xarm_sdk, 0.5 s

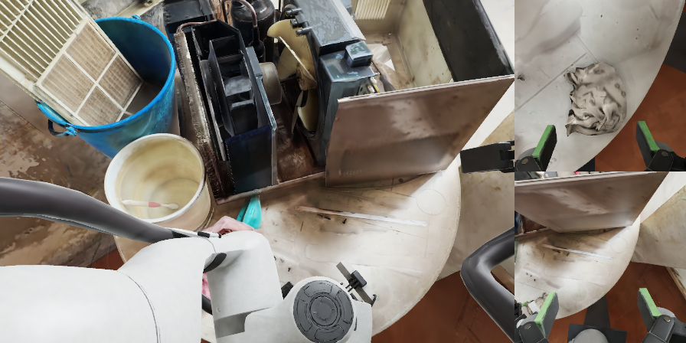R 336 -299 403, 34 6 -94, 17 -99 0, 91. L 134 -78 64, 1 -1 -100, -73 -68 0, 91. Camera 100 -28 844, 41 9 -91, 10 -99 -6
right.set_servo_cartesian([336.2, -298.8, 403.1, 180.0, -20.1, 9.9])
right.set_gripper_position(850)
left.set_servo_cartesian([133.8, -78.2, 64.0, -179.9, -0.8, -46.9])
left.set_gripper_position(849)

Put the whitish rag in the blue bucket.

right.set_servo_cartesian([336.4, -298.8, 403.1, 179.9, -20.1, 9.8])
right.set_gripper_position(849)
left.set_servo_cartesian([134.5, -83.4, 15.9, -180.0, -0.2, -46.6])
left.set_gripper_position(845)
